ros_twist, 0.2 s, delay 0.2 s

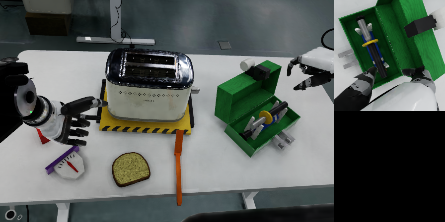R 511 -286 178, 10 33 -94, 98 15 16, 39, tips 24 126 186, 27 181 204, 3 129 154, -17 138 147, -37 148 142. L 396 240 183, 44 -84 -30, 3 35 -94, 45, tips -27 98 198, -31 176 207, -4 124 152, 14 136 145, 32 148 139. Camera -3 196 690, 62 -16 -77, -11 -99 12

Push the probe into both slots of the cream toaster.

right_twist: {linear: {x: -0.008, y: 0.020, z: -0.100}, angular: {x: -0.70, y: 0.19, z: 0.61}}
right_gripper: {position: 0.036}
right_thumb: {thumb_x: 0.000, thumb_y: 0.000, thumb_z: 0.000}
right_index: {index_x: 0.000, index_y: 0.000, index_z: 0.000}
right_middle: {middle_x: 0.000, middle_y: 0.000, middle_z: 0.000}
right_ring: {ring_x: 0.000, ring_y: 0.000, ring_z: 0.000}
right_little: {little_x: 0.000, little_y: 0.000, little_z: 0.000}
left_twist: {linear: {x: 0.000, y: 0.000, z: 0.000}, angular: {x: 0.00, y: 0.00, z: 0.00}}
left_gripper: {position: 0.044}
left_thumb: {thumb_x: 0.000, thumb_y: 0.000, thumb_z: 0.000}
left_index: {index_x: 0.000, index_y: 0.000, index_z: 0.000}
left_middle: {middle_x: 0.000, middle_y: 0.000, middle_z: 0.000}
left_ring: {ring_x: 0.000, ring_y: 0.000, ring_z: 0.000}
left_little: {little_x: 0.000, little_y: 0.000, little_z: 0.000}
